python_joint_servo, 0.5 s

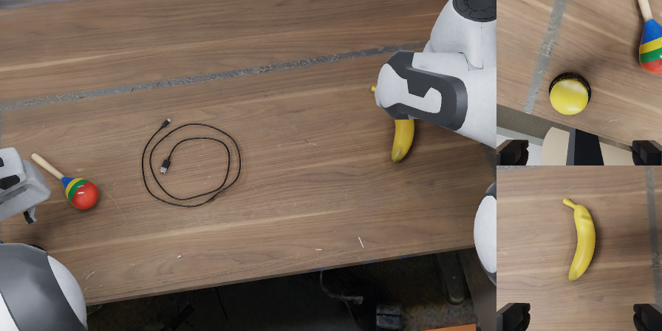R joints -5 10 -6 -131 1 141 39, 519 -348 190, 0 -1 -100, -9 -100 1, 78. L joints 11 9 11 -134 -1 127 49, 422 423 164, -26 -9 -96, 33 -94 0, 78. Camera 27 65 1136, 41 -7 -91, -17 -99 0
right.servo_j([-0.085, 0.168, -0.098, -2.290, 0.016, 2.457, 0.677])
right.gripper.move(0.078)
left.servo_j([0.192, 0.161, 0.195, -2.334, -0.023, 2.213, 0.851])
left.gripper.move(0.078)

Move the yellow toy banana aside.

right.servo_j([-0.112, 0.350, -0.091, -2.147, 0.052, 2.492, 0.636])
left.servo_j([0.228, 0.342, 0.197, -2.203, -0.079, 2.207, 0.865])
